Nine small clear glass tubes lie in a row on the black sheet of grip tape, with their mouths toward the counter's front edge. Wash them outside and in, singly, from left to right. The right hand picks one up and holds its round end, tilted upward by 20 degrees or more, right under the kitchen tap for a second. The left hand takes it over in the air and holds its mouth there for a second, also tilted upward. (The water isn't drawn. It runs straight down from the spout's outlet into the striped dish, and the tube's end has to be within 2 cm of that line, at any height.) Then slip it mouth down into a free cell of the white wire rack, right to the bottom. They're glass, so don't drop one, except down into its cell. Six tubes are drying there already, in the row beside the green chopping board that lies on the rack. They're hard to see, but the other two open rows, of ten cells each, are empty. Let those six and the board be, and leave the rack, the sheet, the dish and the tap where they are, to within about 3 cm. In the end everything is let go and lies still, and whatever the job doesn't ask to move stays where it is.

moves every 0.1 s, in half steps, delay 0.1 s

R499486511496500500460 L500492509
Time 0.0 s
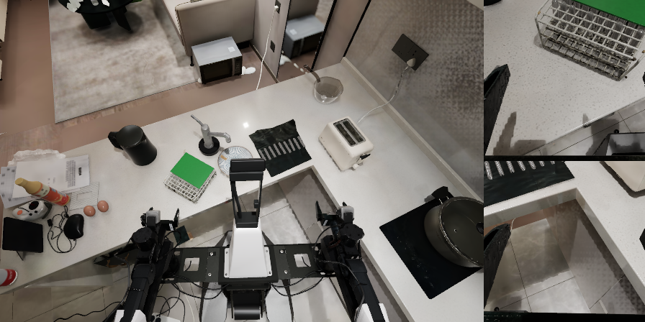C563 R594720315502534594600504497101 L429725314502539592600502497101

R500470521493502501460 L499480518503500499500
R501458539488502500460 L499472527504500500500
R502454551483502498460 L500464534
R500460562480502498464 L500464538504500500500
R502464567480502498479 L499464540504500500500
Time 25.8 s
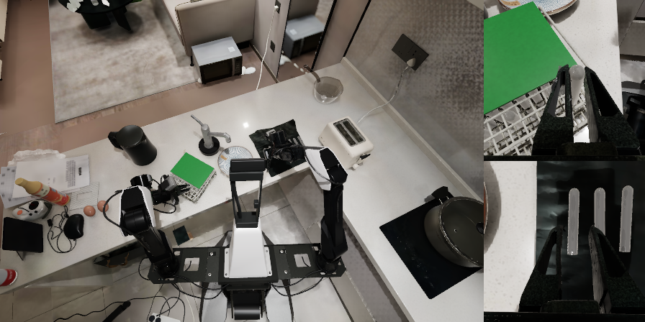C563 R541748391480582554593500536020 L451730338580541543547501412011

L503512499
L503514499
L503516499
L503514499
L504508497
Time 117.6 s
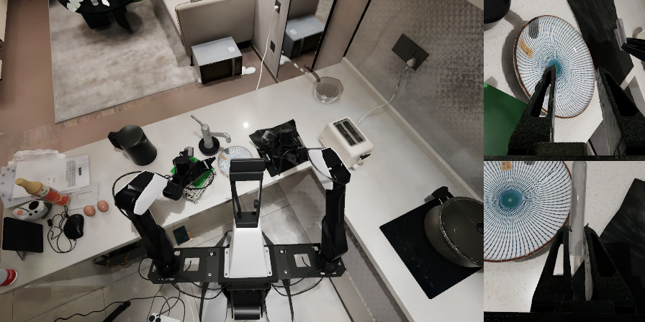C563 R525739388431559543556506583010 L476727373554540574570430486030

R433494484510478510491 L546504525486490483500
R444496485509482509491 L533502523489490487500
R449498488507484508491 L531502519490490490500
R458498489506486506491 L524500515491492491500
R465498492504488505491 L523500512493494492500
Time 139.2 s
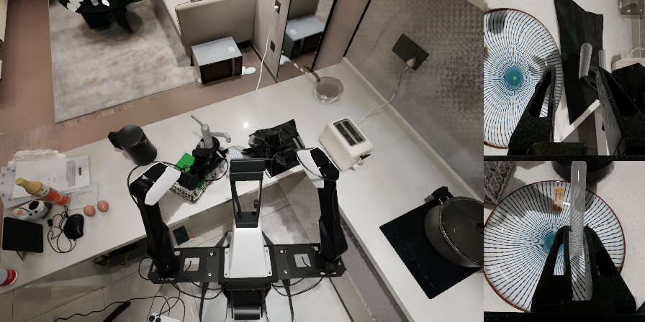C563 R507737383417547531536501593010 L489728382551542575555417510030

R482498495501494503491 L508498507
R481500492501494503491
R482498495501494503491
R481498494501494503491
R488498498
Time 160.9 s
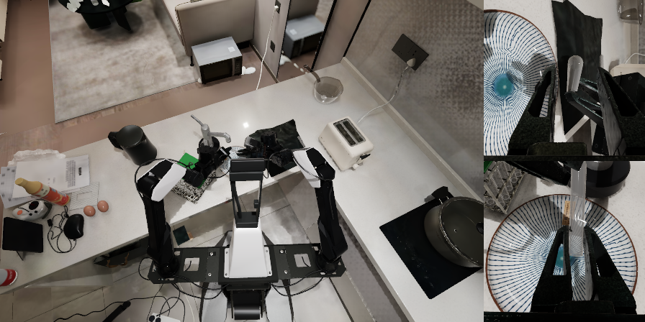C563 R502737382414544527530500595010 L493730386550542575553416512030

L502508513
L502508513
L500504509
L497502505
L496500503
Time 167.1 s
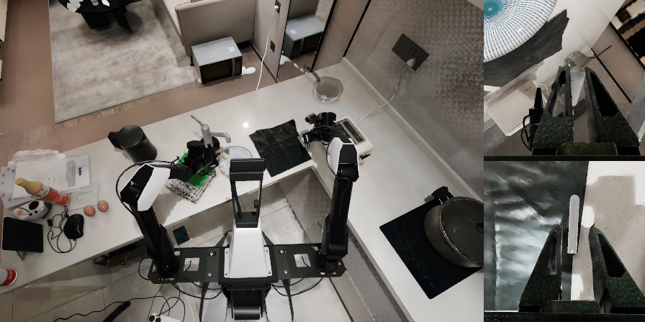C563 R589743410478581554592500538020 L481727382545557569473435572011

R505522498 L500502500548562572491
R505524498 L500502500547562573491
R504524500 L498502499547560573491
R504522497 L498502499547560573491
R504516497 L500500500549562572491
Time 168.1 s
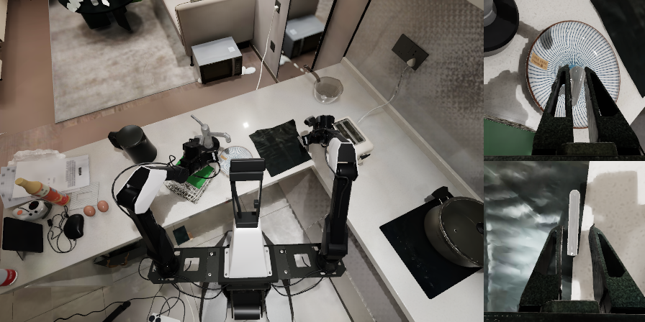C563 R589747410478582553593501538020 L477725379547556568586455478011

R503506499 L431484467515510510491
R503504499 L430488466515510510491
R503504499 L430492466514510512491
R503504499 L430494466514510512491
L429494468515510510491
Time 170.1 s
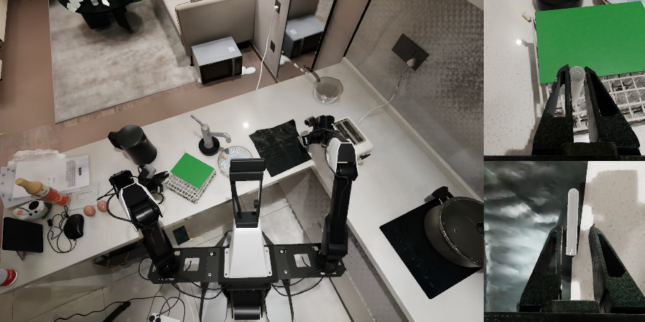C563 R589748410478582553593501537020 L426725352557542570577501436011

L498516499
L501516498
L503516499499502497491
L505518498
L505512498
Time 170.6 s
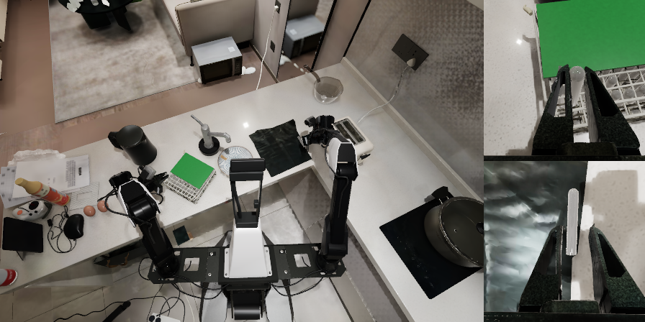C563 R589748410478582553593501537020 L425728353558542570576502436011

L504506497
hold
hold
L504506497499504497491
L505510496
L504512497
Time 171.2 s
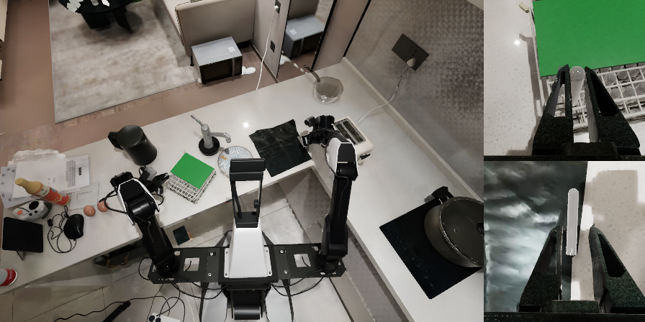C563 R589748410478582553593501537020 L426729352559542569576501435011

L503512499498504499491
L503514499
L503512499
L503514499499504497491
L503516499
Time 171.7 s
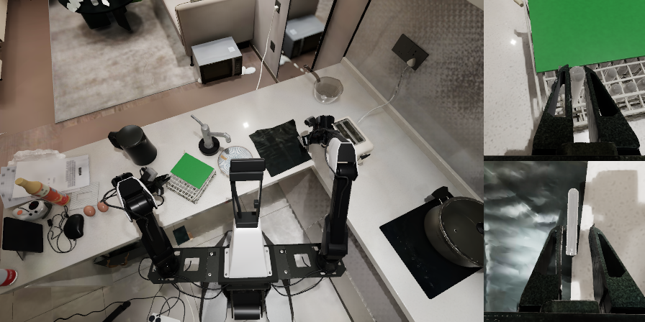C563 R589748410478582553593501537020 L426732352560542568574501433011

L501514498
L503506499
hold
hold
hold
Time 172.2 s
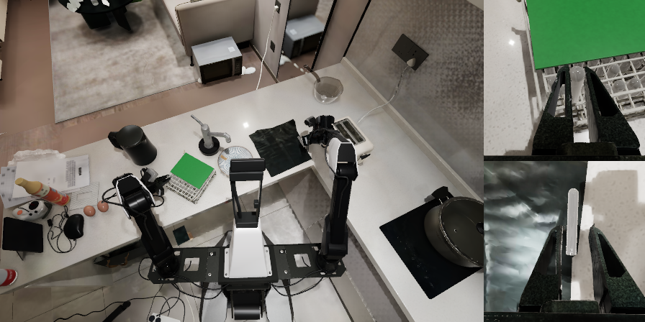C563 R589748410478582553593501537020 L426734352561542567574501432011

hold
R501514494 L501504498
R502528488 L501510498500502500491
R503536486 L501512498
R503532490 L502512501500504500491
R500526496 L502512501
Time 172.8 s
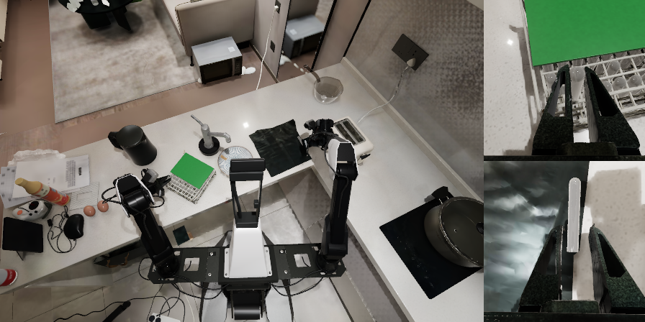C563 R590753408479582553593500537020 L426736352562542566573500432011

R500524496 L500510500
R499520497 L500510500
R498520499 L501510498500504500491
R498512499 L501508498
R498512499 L500506500
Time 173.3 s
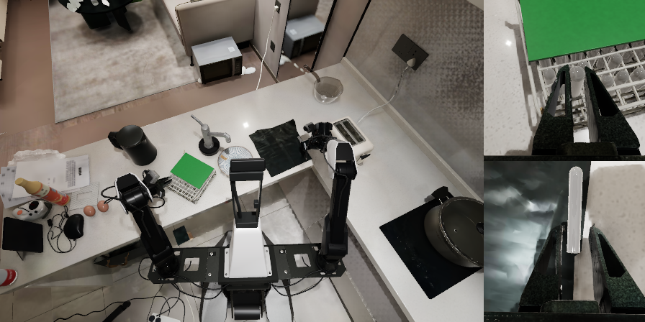C563 R590758408479582553593500537020 L426738352563542565571501430011

R498512499 L500508500
R496516498 L500510500
R496518498 L500510500500502500491
R498512499 L500508500
R497506501 L502504501
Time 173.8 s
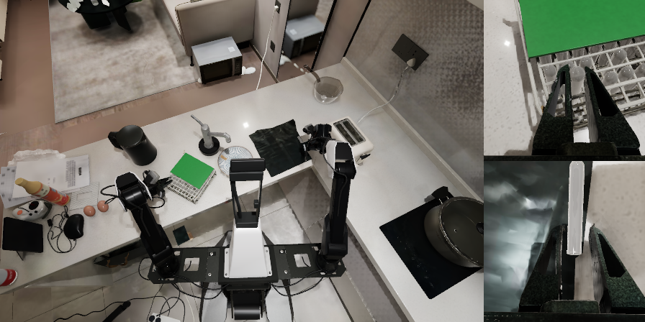C563 R590761408479582553593500537020 L426740352564542564571501429011

R496500500
hold
hold
hold
hold
R499498502500500500480 L500498500500500500521
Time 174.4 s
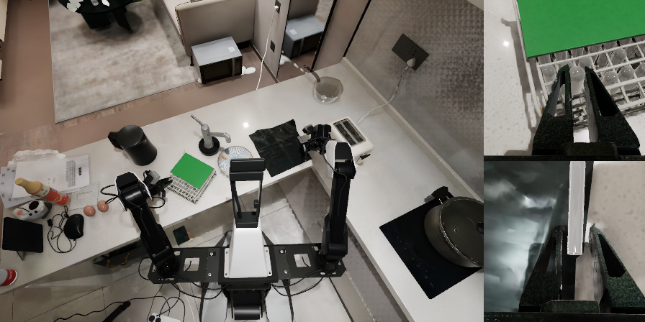C563 R590761407479582553593500537020 L427740352564542564570501429011

R500498500500500500480 L500498500500500500521
R498500499500500500490 L500498500500500500515
R498500499500500500490 L497500501
R500500500500500500490
hold
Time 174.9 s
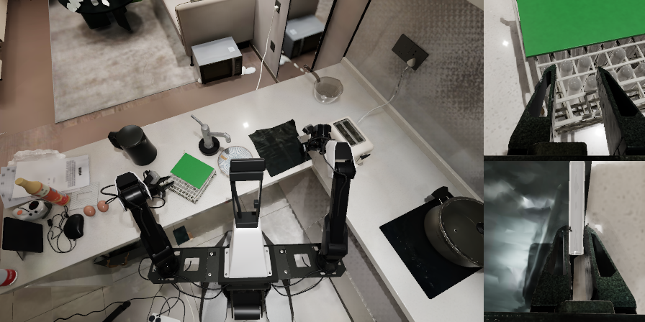C563 R590761408479582553593500537010 L427740352564542564570500429030

hold
R498482499 L498482499500496500500
R498464499 L500464500500492500500
R496440500 L506444506500488500500
R492420502504498500490 L513434509499484497500
R470426497509490505491 L536446517494482490500
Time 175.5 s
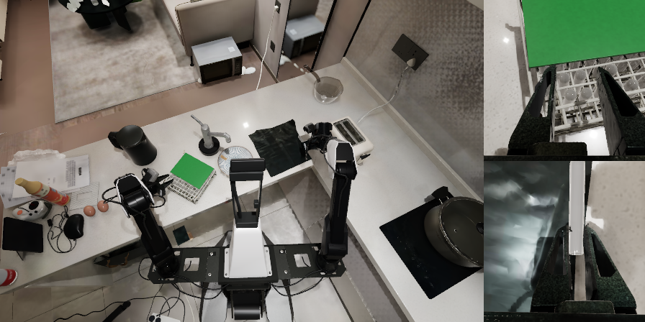C563 R590756407479583551593501537010 L427734352561542567575495434030

R446440491510484508491 L557462524490484485500
R430460482510482508491 L571478525488486480500
R426468480510480508491 L574484527487486477500
R425474479509478509491 L575490525486488476500
R426476480509480509491 L577490526486490476500
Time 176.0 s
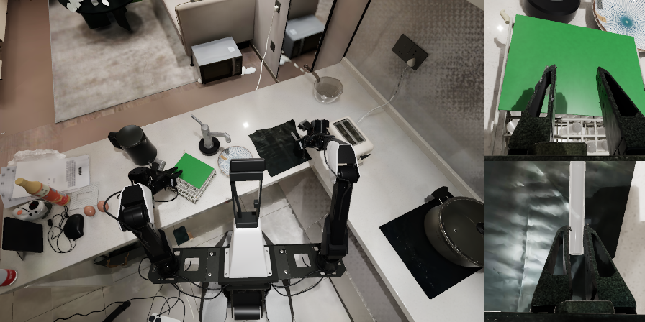C563 R577746404468578553588503548010 L439728360554542572584474452030

R425480479509480509491 L576492528486490476500
R424482477510478510491 L576494528486488476500
R425482479511478508491 L575496530486488476500
R426486478510478508491 L575498530485490474500
R424486477509478509491 L575500530485488474500
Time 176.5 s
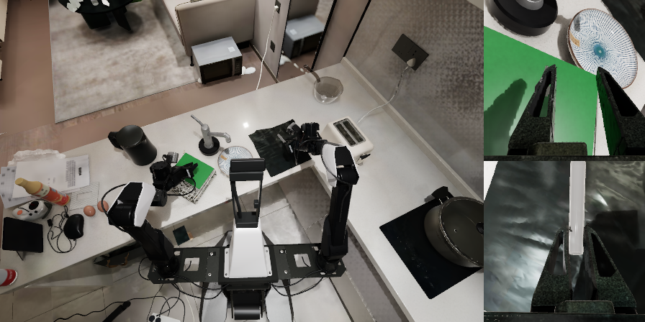C563 R560743399453571552578505563010 L456727366553542574582450470030

R424488477509480509491 L572502530484488475500
R426490478509480509491 L575500530484488475500
R424490477510478510491 L574500531483488477500
R426492478509478509491 L570500527485490478500
R424494477507478508491 L564500526486490479500
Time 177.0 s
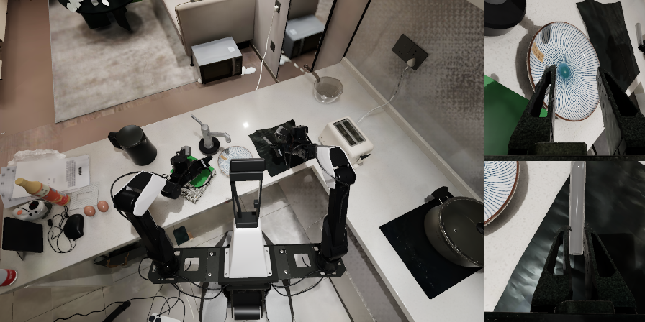C563 R542740394439563548566505575010 L472727374552542575571430490030

R424498477507478508491 L554500523489490483500
R424500477509478509491 L547502519490492485500
R424498477508480511491 L538502514491494488500
R425500475506480510491 L532500513494494490500
R428502477505480507491 L526498512495494493500
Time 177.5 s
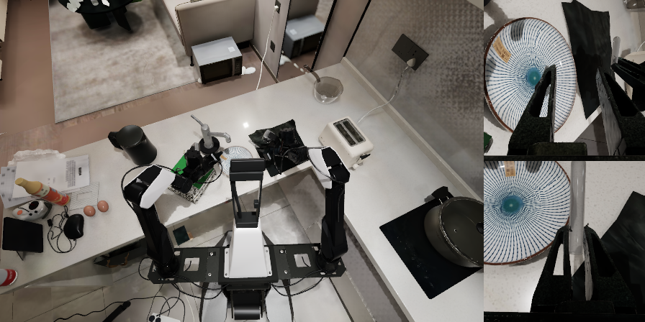C563 R525738389427554541551504586010 L483728379551542575561421503030

R434502480506480506491 L524500511495496493500
R443498483506484506491 L520500509495496493500
R451498485505486507491 L517502507496496495500
R459500487503488506491 L515500506496498495500
R465502490504490505491 L517498507497498494500
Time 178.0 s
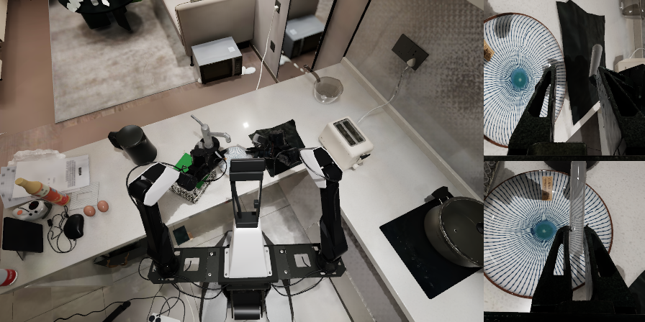C563 R512738385419549533539503592010 L487728381550542575556418508030

R471500491504492502491 L517498507497496494500
R474500493504492502491 L515500506497496496500
R478498495503494504491 L510500503
R481502494501494503491 L505500503
R481502492
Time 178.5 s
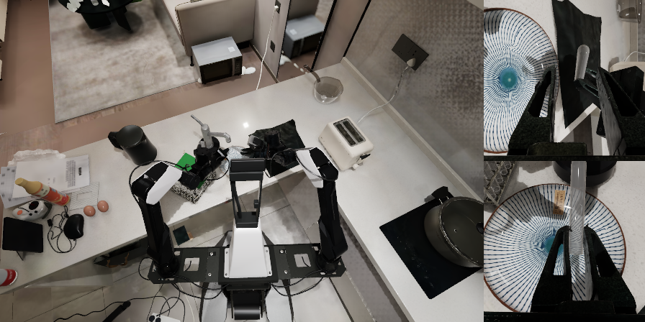C563 R506737383416546530534501594010 L490728383550542575554416511030

R481500492502494501491
R481500492501494503491
R482500495501494503491
R487502495
R493502496
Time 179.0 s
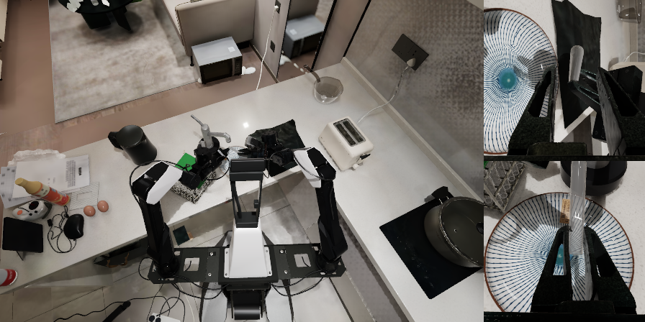C563 R503737382415544528531500595010 L490728383550542576553416511030

R497502496
R497502496
R497502496
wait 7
L503504506
L508508511
L507510513
L507508513
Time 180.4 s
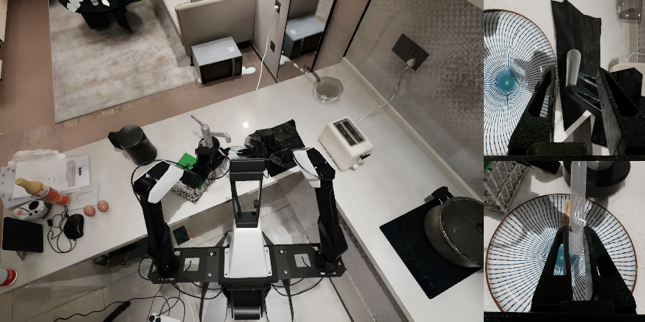C563 R502737382414544527530500595010 L491729384550542576553416511030

L504506514
L505506512
L503506511
L503506511
L503506511
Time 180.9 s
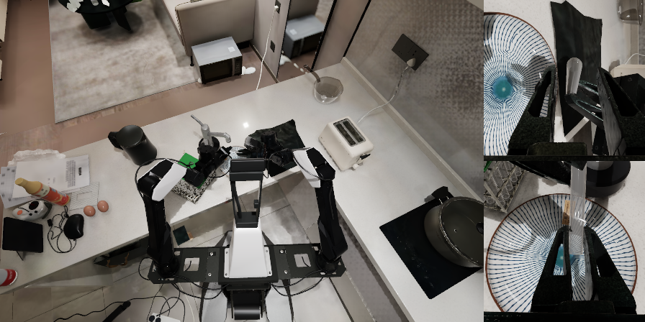C563 R502737382414544527530500595010 L493730386550542576553416511030

L502508513
L500506509
L497502505
L496500503
L496500503
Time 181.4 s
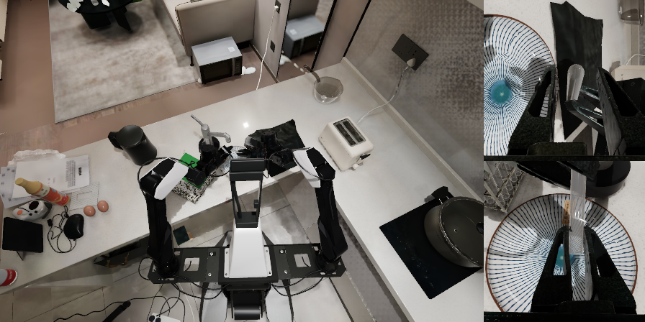C563 R502737382414544527530500595010 L494731388550542575553416511030

L496500503
L496500503
L496500503
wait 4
L499500502500500500471
L500500500500500500471
L500500500500500500484
L500500500500500500491
L500500500500500500491
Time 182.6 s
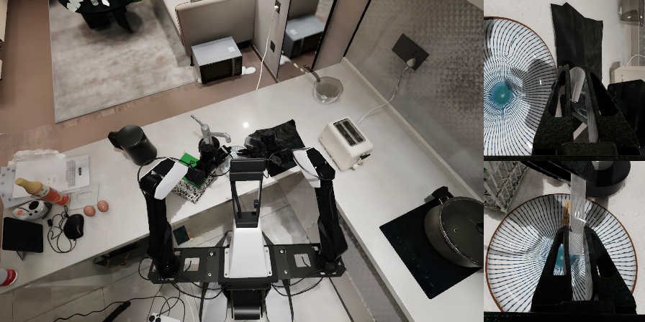C563 R502737382414544527530500595010 L494731388550542576553416512011

L500500500500500500491
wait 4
R500498500500500500514
R500500500500500500513
R500500500500500500510
hold
hold
hold
R514490496
R527480492
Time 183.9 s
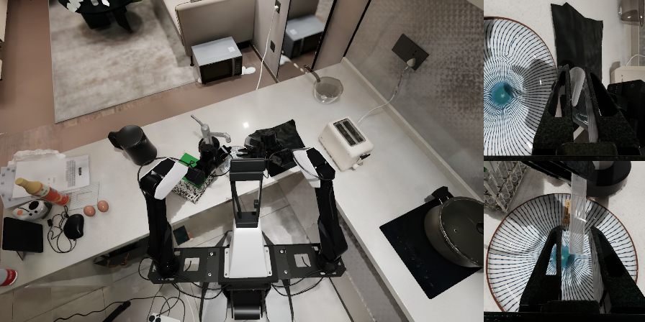C563 R502738382414544526530501596020 L494731388550542576553416512011

R544468490 L484496491490496497491
R555458491 L469490485482492495491
R552458492 L456478481479488493491
R545462493 L450472479480486491491
R537468495 L449474477477488492491
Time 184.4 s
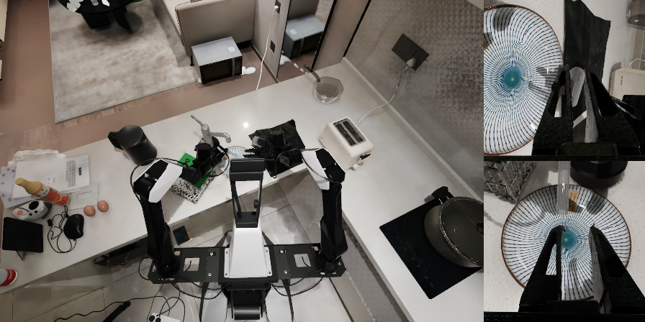C563 R511732378414544525529501596020 L489731385548550572549417526011

R532474495 L449476477477488492491
R527478496 L468482487471472470491
R524480497 L488486498464456449491
R522484498 L500496500463452443491
R521484500 L500498500463452443491
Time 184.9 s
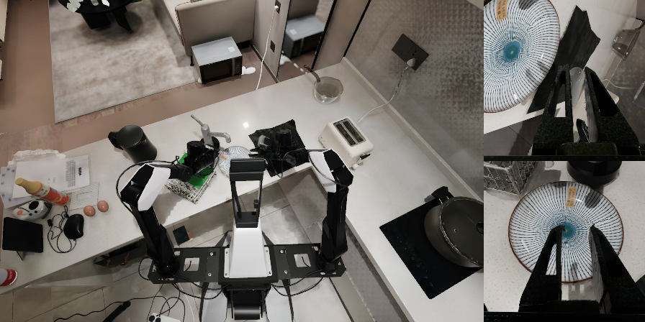C563 R516728377414544526529501596020 L481728381545558568514420559011

R519486499 L500496500464454444491
R519486499 L500498500464454444491
R517486498 L500498500463452443491
R517486498 L500498500463452443491
R513490500 L500498500480474471491
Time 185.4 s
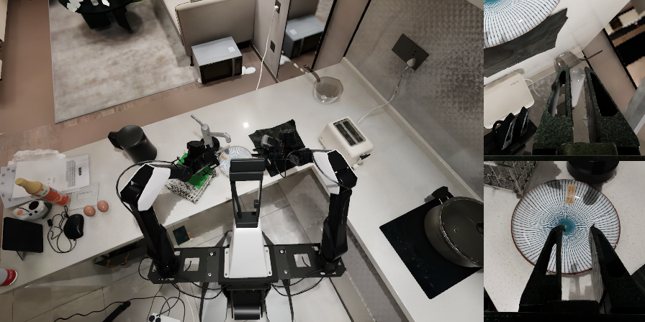C563 R520726376414544526529501596020 L481728381546558568447457573011

R509494500 L499498502497494494491
R506496501 L499496502
R505496503
R505494503
R505494503
R505494503
R505496503
R505496503
R505494503
R504494502
R504494502
R504494502
R504496502
R504496502 L500500500521528532491
R504496502 L500500500542554564491
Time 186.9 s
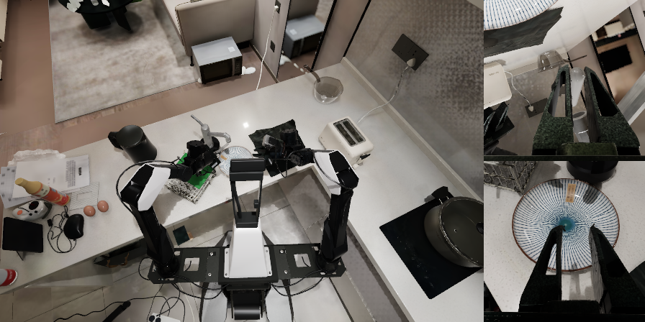C563 R521726375414544526529501596020 L481727381546557568444460572011

R505496503 L501500498548560574491
R504496502 L501500498547562573491
R504496502 L504500497548562572491
R504496502 L504500497548562572491
R504496502 L501500498549562572491
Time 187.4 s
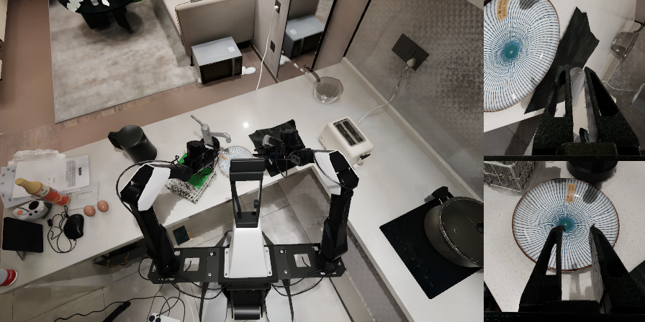C563 R521726375414544526529501596020 L481727382545558568527418551011

R503496504 L501500498548562574491
R501496503 L501502498547562573491
R502498501 L501500498548562572491
L479494489531538544491
L460486481515514515491
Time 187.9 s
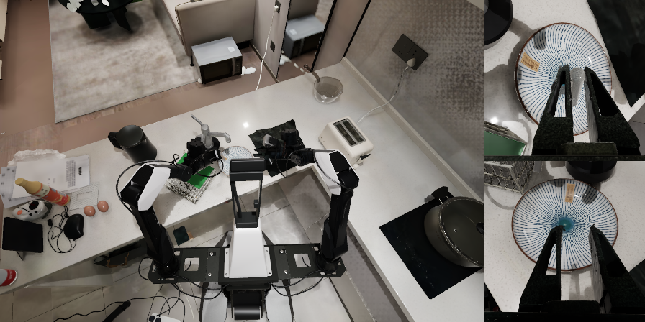C563 R521725375414544526529501596020 L481727381546557568585449486011

L441478475513508509491
L434478471515510510491
L429482468515510510491
L429488468514508512491
L429492468514508512491
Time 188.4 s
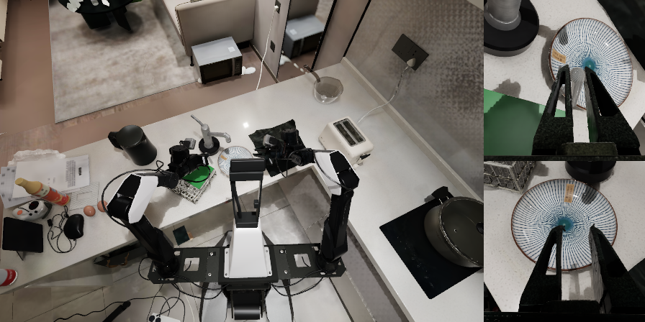C563 R521725376414544526530501596020 L467723375548553570587461470011

L429494468514508512491
L426496469514508512491
L426496469514508512491
L425498470514506512491
L425498470514506512491
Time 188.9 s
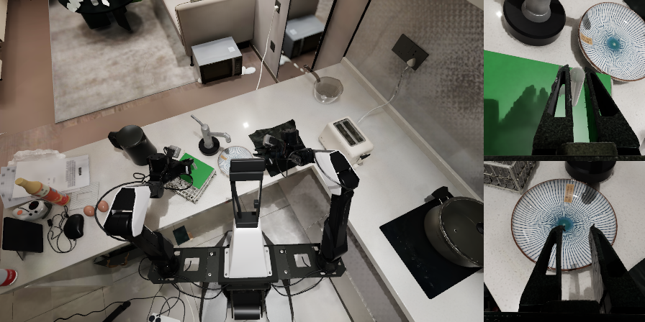C563 R521725376414544526530501596020 L451722367550549571586475456011

L426502469514506512491
L423502470514504512491
L427504471512504511491
L432504474512504511491
L442508477510504510491
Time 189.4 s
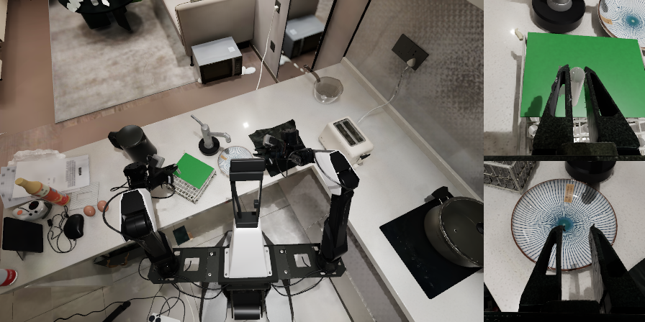C563 R521725376414544526530501596020 L434721360552544573583490446011

L450512479507502508491
L459514482504502505491
L466514486503504504491
L474516488
L479514493500502500491
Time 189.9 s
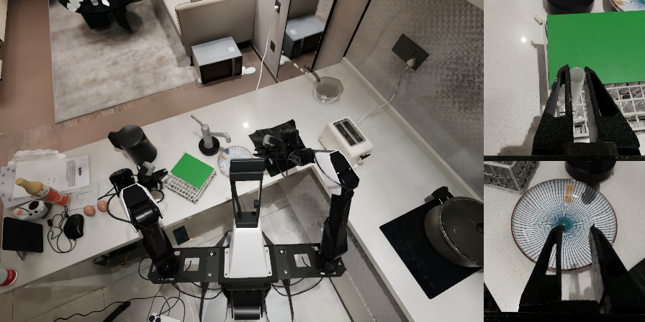C563 R521725376414544526530501596020 L425723355553543573581500441011

L489514496
L494518499
L500516500500502500491
L504518497
L504518497499504497491
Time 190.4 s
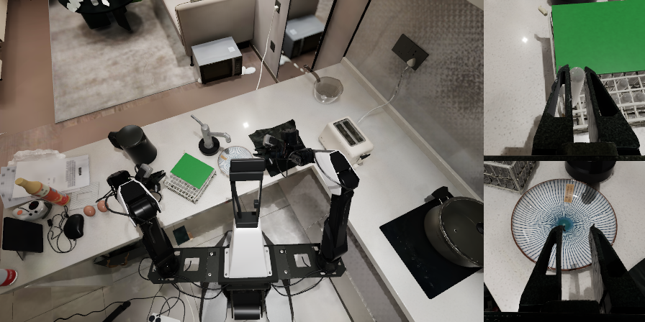C563 R521725376414544526530501596020 L422726354554542573580502440011

L505520498
L504514500
L505506498
L504502500
L504502500
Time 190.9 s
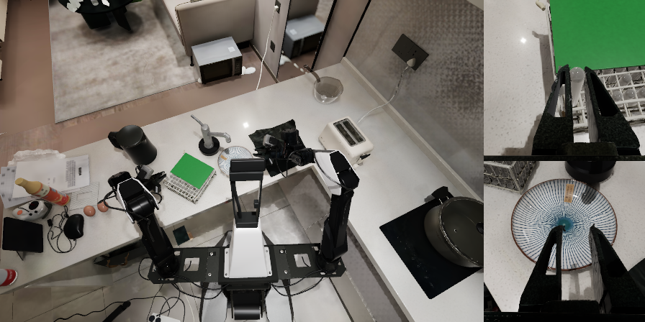C563 R521725376414544526530501596020 L422729354555542572579501439011

L505502498
L503502499
L503502499
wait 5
L505502498
L505504498498502499491
L504508497
L503508499500502500491
L502510501
L500512500500504500491
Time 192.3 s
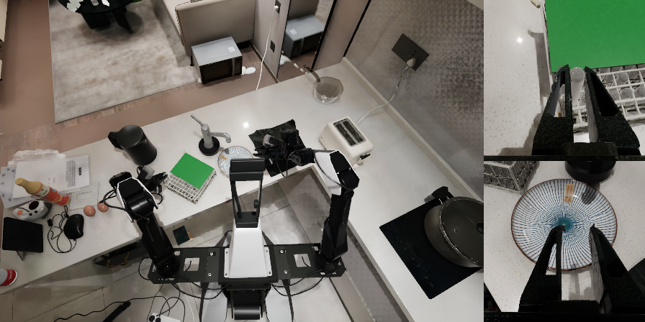C563 R521725376414544526530501596020 L423730354556542571578500438011

L501516498
L500518500498502499491
L501512498
L501508498
hold
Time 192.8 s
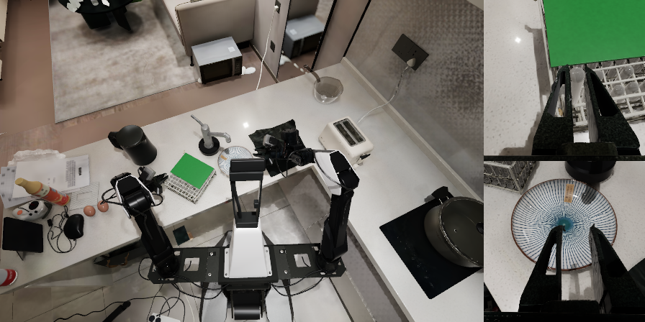C563 R521725376414544526530501596020 L423733354557542570577500436011

hold
hold
L500506500500502500491
L501512498
L501514498499504497491
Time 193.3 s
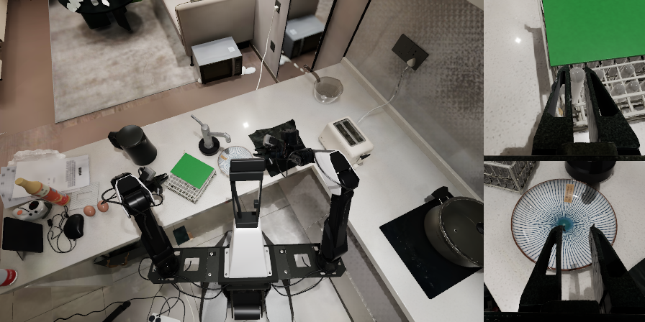C563 R521725376414544526530501596020 L423734354558542570577501436011

L501514498
L500514500
L502512501500504500491
L503512499
L502512501
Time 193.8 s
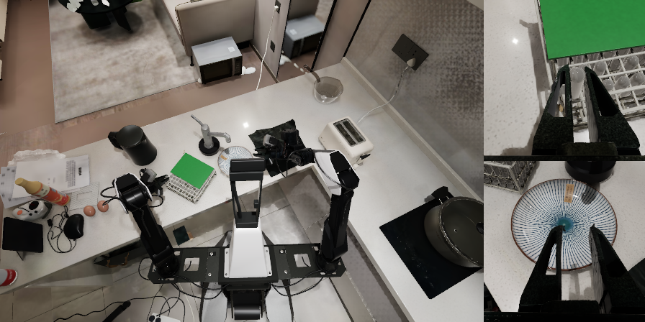C563 R521725376414544526530501596020 L423737354560542568575501434011

L503514499
L501514498498502499491
L501508498
hold
hold
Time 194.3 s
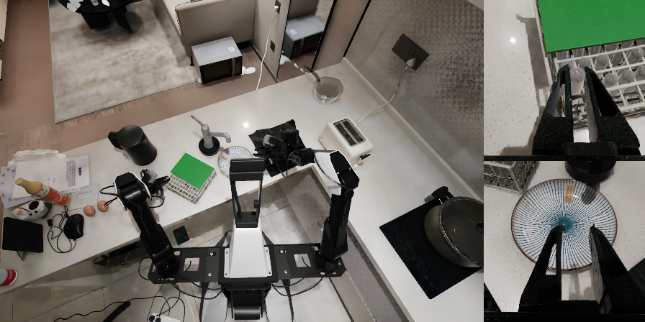C563 R521725376414544526530501596020 L423740354560543567574500433011

hold
L501500498501502498540
L500500500501502498540
L499502502500500500540
L499500502499500502540
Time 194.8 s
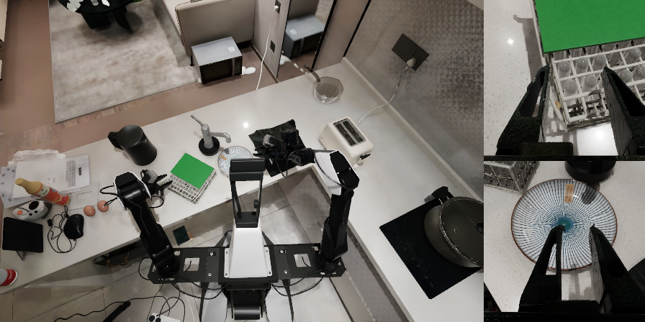C563 R521725376414544526530501596020 L424740353562542567574499433046

L499500502499500502528
L497498501502500501513
hold
hold
hold
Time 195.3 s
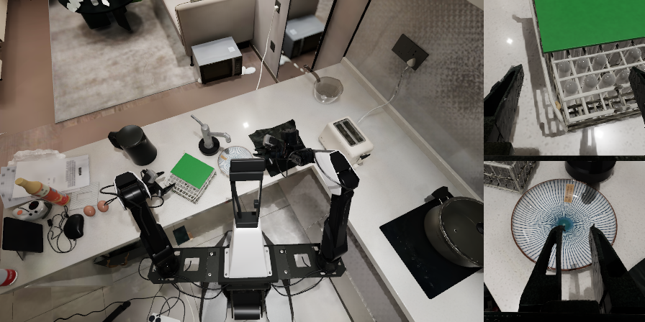C563 R521725376414544526530501596020 L424740354562542566574499432080

hold
L499482502502494501500
L499466502500492500500
L498446499501488503500
L495434502501484503500
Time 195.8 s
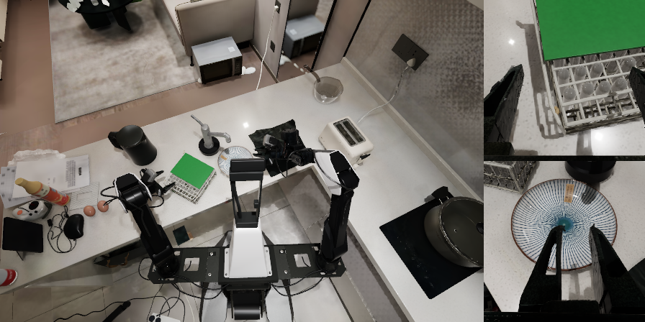C563 R521725376414544526530501596020 L424736353560542568576497435080

L496426503504484505500
L496428503504484505500
L497454501503490504500
L497480501
hold
